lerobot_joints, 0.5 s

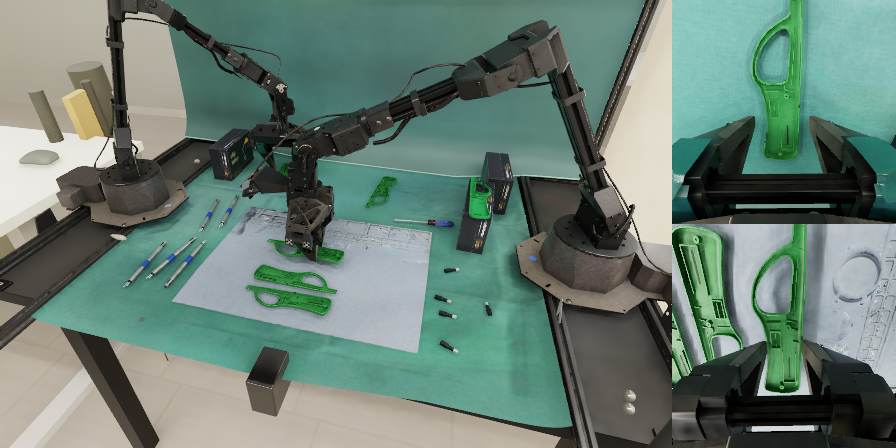R joints 9 32 -8 0 64 8, -76 14 34, 0 2 -100, 100 1 0, 31. L joints 44 13 26 0 51 126, 249 203 27, 0 0 -100, -14 99 0, 49. Camera -630 -188 493, 79 22 -57, 27 -96 -1
{"right_j1.pos": 8.7, "right_j2.pos": 32.4, "right_j3.pos": -7.7, "right_j4.pos": -0.2, "right_j5.pos": 64.4, "right_j6.pos": 8.4, "right_grip.pos": 48, "left_j1.pos": 44.5, "left_j2.pos": 13.3, "left_j3.pos": 25.8, "left_j4.pos": 0.0, "left_j5.pos": 51.2, "left_j6.pos": 125.6, "left_grip.pos": 76}

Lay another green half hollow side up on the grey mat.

{"right_j1.pos": 9.0, "right_j2.pos": 33.8, "right_j3.pos": -7.2, "right_j4.pos": -0.4, "right_j5.pos": 64.4, "right_j6.pos": 8.7, "right_grip.pos": 32, "left_j1.pos": 44.4, "left_j2.pos": 14.6, "left_j3.pos": 26.8, "left_j4.pos": -0.1, "left_j5.pos": 48.9, "left_j6.pos": 125.2, "left_grip.pos": 77}
